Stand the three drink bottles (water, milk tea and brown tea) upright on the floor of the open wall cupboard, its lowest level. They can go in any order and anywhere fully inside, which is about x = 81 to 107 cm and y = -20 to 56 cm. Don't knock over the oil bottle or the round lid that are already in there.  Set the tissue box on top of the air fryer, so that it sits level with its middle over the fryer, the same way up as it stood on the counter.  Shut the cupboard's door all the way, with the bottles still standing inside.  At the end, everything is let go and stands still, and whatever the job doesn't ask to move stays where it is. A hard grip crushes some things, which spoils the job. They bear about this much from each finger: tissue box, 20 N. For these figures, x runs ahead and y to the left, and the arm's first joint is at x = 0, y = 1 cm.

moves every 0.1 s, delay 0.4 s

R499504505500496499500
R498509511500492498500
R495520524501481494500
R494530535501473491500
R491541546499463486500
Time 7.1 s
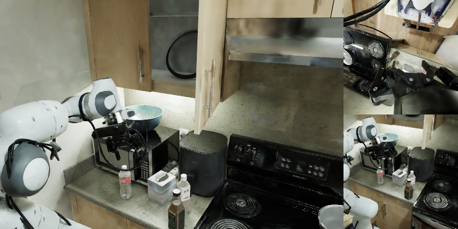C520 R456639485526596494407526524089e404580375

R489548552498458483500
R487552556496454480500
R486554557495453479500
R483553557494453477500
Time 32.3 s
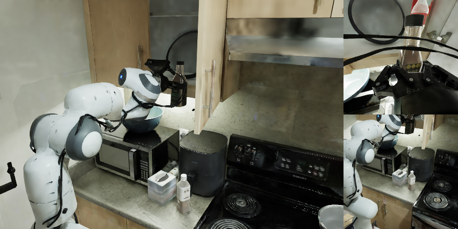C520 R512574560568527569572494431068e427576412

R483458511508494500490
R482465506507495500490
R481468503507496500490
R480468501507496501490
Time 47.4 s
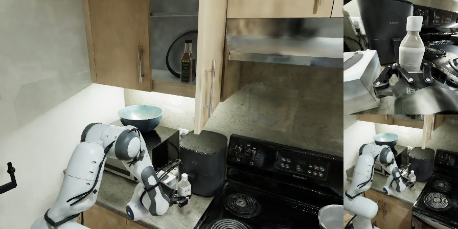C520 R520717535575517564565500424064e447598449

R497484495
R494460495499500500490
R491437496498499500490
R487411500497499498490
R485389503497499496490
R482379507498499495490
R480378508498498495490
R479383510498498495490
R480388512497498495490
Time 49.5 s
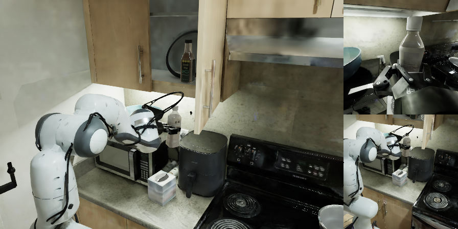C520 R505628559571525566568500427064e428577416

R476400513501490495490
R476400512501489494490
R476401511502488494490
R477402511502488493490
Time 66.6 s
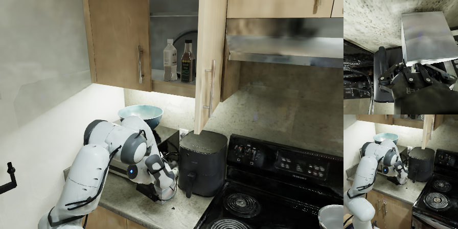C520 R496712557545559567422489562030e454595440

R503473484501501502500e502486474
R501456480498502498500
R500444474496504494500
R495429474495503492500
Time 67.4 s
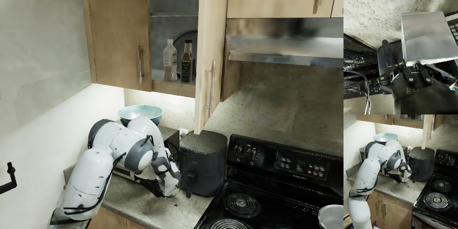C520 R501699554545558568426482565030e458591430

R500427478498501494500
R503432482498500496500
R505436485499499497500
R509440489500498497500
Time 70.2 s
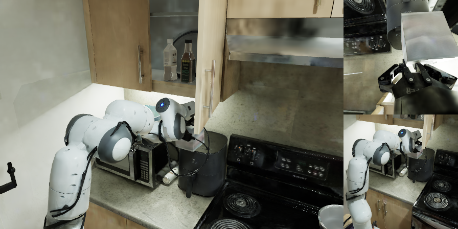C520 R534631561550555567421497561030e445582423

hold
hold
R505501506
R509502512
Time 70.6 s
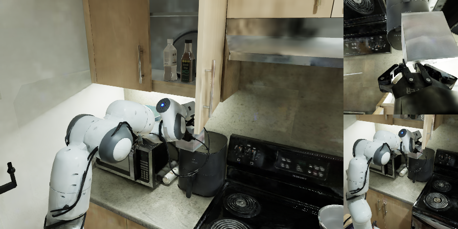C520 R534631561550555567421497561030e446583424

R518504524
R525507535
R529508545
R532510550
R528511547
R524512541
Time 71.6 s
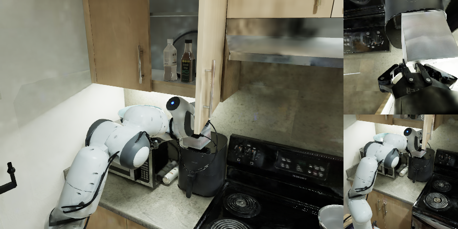C520 R545634574549556567420498560030e458592432

R499507509
R498504507
R497502506
R497501505
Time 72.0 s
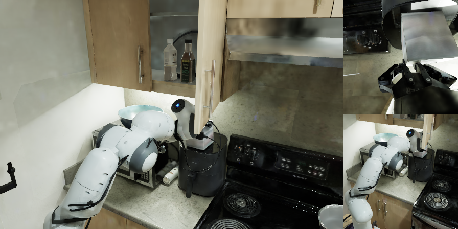C520 R550638579549555567420498560030e463598437

R497501505501501501520
R496501505501501501520
R497502504501501501518e493500507
R498501503500501500509e493499506
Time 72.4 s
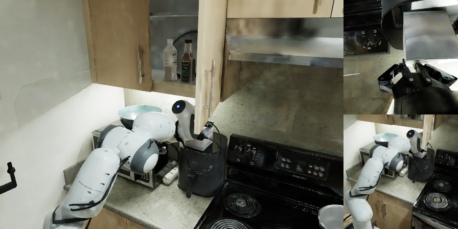C520 R550639580549555567420498560030e464599438

R498500502
R498498500
R500498498
R501498497
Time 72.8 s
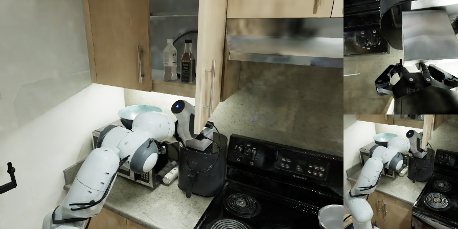C520 R550640581549555567421498561050e463599439

R500499498
R499499498
R498499499
R498500498
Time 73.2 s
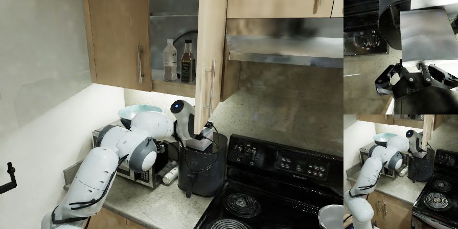C520 R550640582550555567421497561050e462600440

R498500498
R498501498
R498502498
R498502498
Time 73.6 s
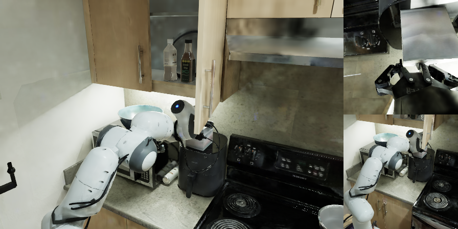C520 R550639581550555567421496561050e462600440

R498502499
hold
hold
hold
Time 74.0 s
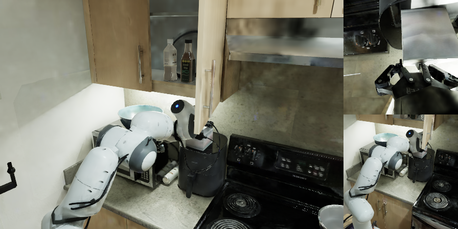C520 R550639581550555567421497561050e462599440

hold
hold
R497493493
R493487487
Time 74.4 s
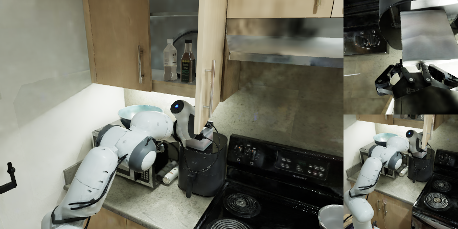C520 R549640581549555567421498561050e461599440

R486478478
R481472470
R471473457
R463477447
R456483435496500498500
R452489427493501496500
R452494420492502496500
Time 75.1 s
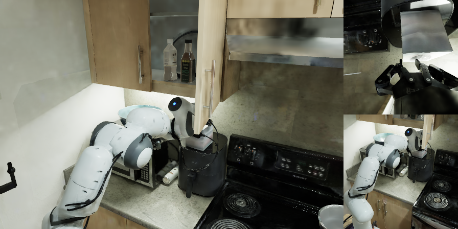C520 R546633577550554568421497561050e458594436

R453497417492502496500
R456500414493501496460
R458502413494500495460
R461504412495499496460
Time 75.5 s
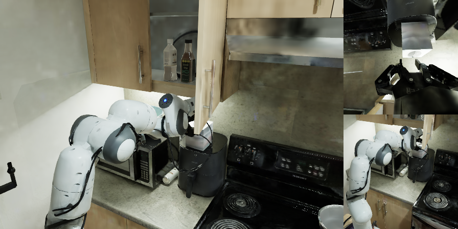C520 R536626562551554567421499561050e445583424

R462504412496498496462
R464504413497496497472
R465504414497494498481
R467505415498491498491
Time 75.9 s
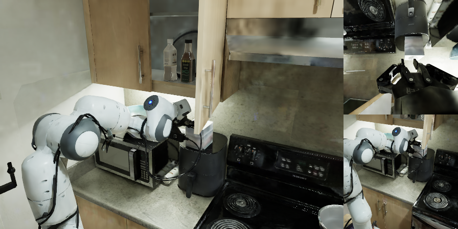C520 R525625539553557563422504562033e424576410

R469505416497488499500
R474505417496485500500
R479503418496483501500
R491498423497480501500
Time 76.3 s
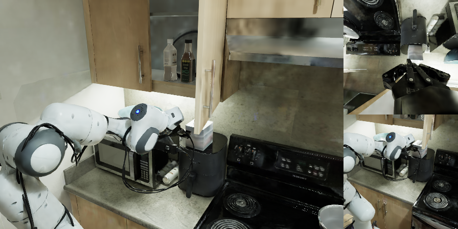C520 R517626513554557562421508561000e409576391

R501494427498478501500
R516487435499476502500
R529481442500476502500
R541470453501477503500
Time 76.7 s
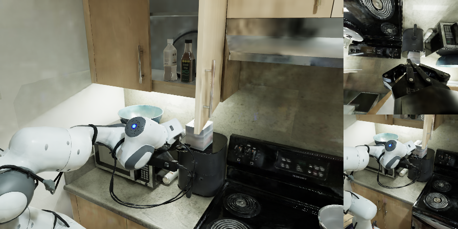C520 R513628486547559566415508552000e402584366

R551461461501477503500
R554453472501478502500
R554448479500479502500
R548442488500479500500
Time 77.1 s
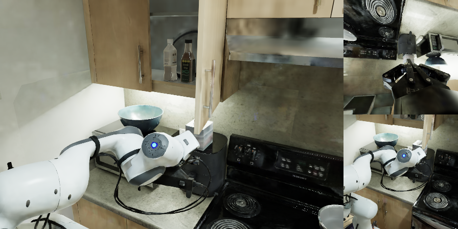C520 R517628465529558576406503533000e405595347

R543437495501478499500
R533431503502478497500
R526428508503477496500
R518436509502481494500
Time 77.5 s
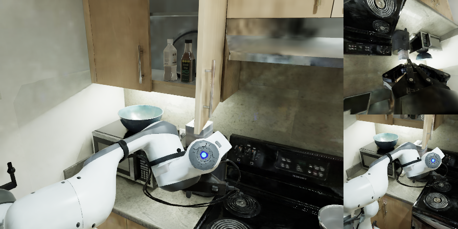C520 R527619455510553584401496514000e418599340

R513445508500485494500
R509461503498491494500
R507473499496496494500
R506482496495499495500
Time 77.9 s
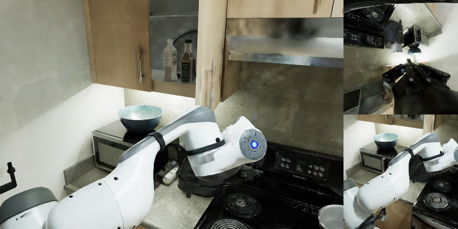C520 R535602455487545589401494488000e439600343

R505486495495500495500
R505488496495501495500
R505489496495501496500
R506490497495501496500
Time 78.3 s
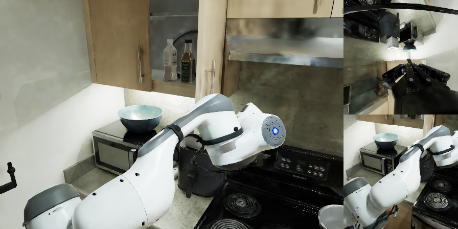C520 R537594458478542588403497478000e449601346

R505492499496501497500
R504495500497501498500
R503498500
hold
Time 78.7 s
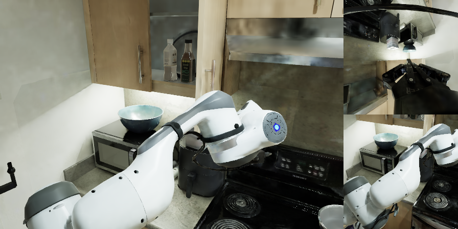C520 R537593457478543588403498477000e449600347

R501501498
R500501498
hold
R498499500
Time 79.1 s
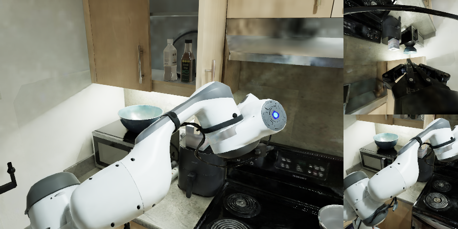C520 R538590457481548586402500478000e448596351

R497498500
R497499500
R497499501
R497499501
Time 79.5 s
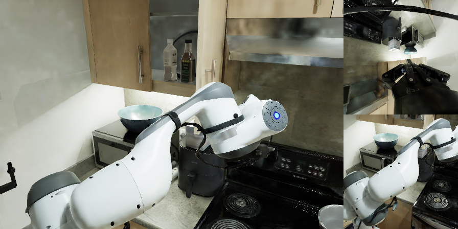C520 R539591456481548586402499479000e448596351

R497500501
R498500501
R498501501
hold
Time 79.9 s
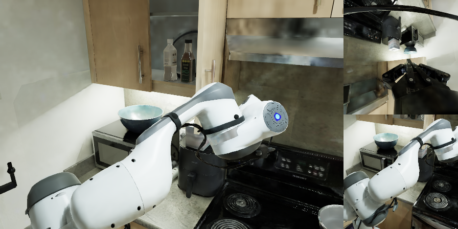C520 R539591456480547586402499478000e448597350

hold
hold
hold
hold
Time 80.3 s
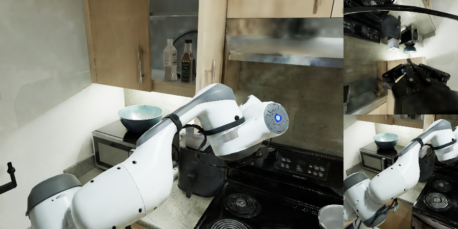C520 R538591456480546586403499477000e449597350

hold
hold
R493500501
R484500504
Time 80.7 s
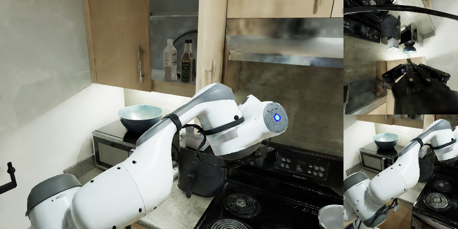C520 R538590457479546586403499477000e449597350

R472500507500502499500
R465500509
R454501514500504501500
R447502518500505502500
R440503525501506502500
R432503531501505502500
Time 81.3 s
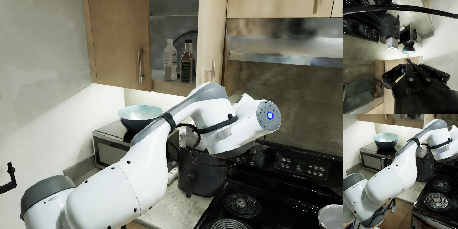C520 R533590458479547586403501476000e445597348

R430504536501505502500
R431504539501506503500
R435504543502506503500
R439504545502506503500
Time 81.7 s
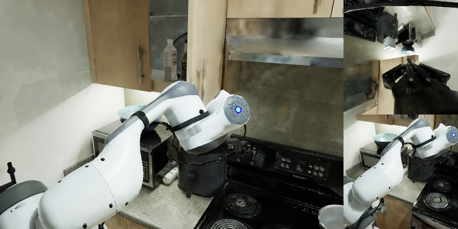C520 R518589464483548586402502479000e435597344

R444504549501506503500
R447504551501506503500
R453504555500507503500
R457504559500507503500
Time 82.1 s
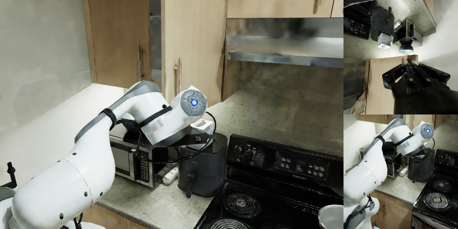C520 R498589477486547587401502483000e425597342

R463504565500507503500
R467503570500506503500
R472502575500506503500
R475501578499506503500
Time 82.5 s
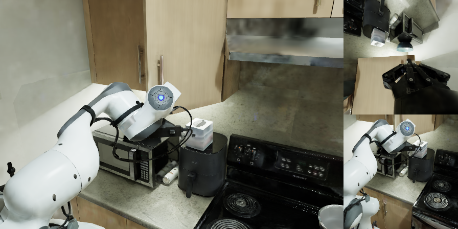C520 R481589493490546588401502487000e421596344

R481500582499506503500
R485497585499506502500
R491496588500505502500
R495495590500506502500
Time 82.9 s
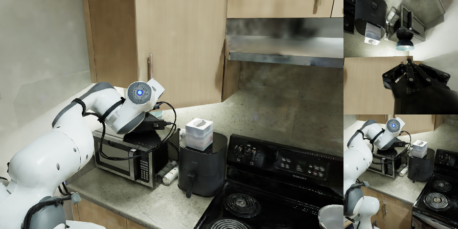C520 R470590511494546589400502492000e421589352

R501495592500506503500
R505495594500506502500
R510494595500506502500
R514494595501507502500
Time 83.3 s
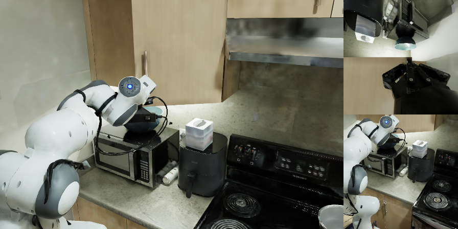C520 R464591529498546589400502496000e423582366

R518494591501507502500
R520494585501506502500
R520494573501505501500
R521493563501505501500
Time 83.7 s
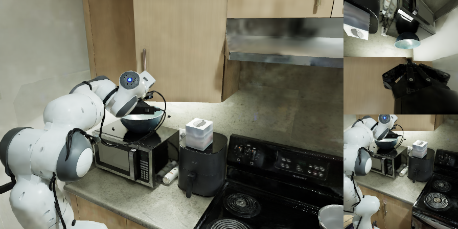C520 R463591551501547588400502500000e425576386

R521493553501504501500
R520493546501504502500
R518494538501503502500
R516495532
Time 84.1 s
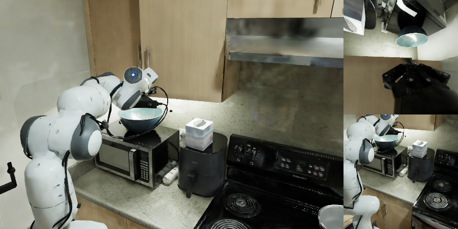C520 R467591574505547588400501505000e425575410

R514496526
R513497523
R511497518
R508498514
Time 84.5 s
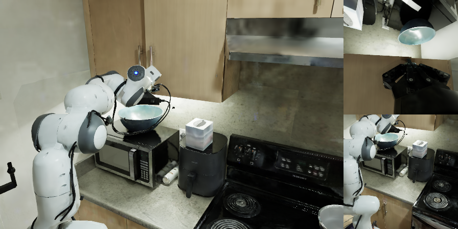C520 R471591584508546588400501508000e426578421

R507498510
R505499508
R505499507
R505499507
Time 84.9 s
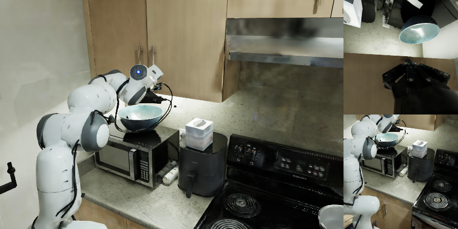C520 R473590589508546589400501509000e426579426

R505499506
R504500505
R503500503
hold
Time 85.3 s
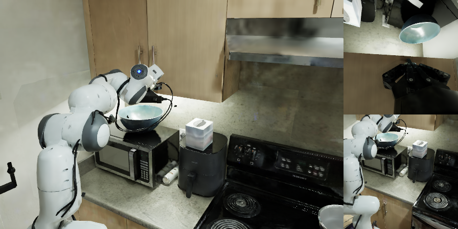C520 R474590590508546589400501509000e426580427

R500500500
hold
hold
hold
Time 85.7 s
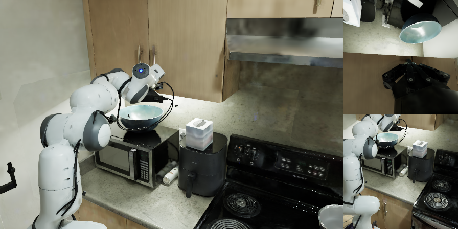C520 R475590591508546588400500509000e427580429

R497500491
R494500482
R486500460500500500540
R479500438500500500540
R471501420500500500540
R464502408500500499540
R464505416500499499540
R468509427500499499540
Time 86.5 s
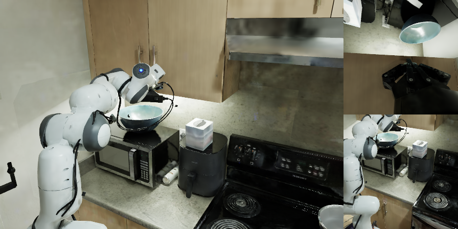C520 R475590590507546588400499509002e427580428

R477512448500499499540
R485513466500500498540
R491512479500501497532
R493511486500501497523
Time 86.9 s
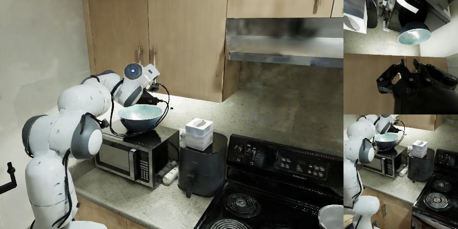C520 R469587573508546588400499509039e425575410

R494509489500501497514
R494507490501501498505
R494506490
R496506491
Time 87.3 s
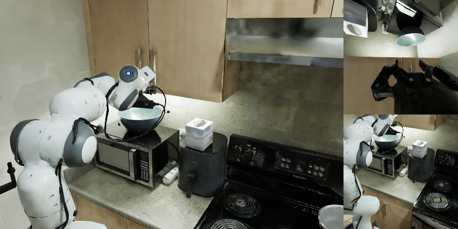C520 R465588563506547588400498508079e424575398

R498505494
R500503497
hold
R501500502
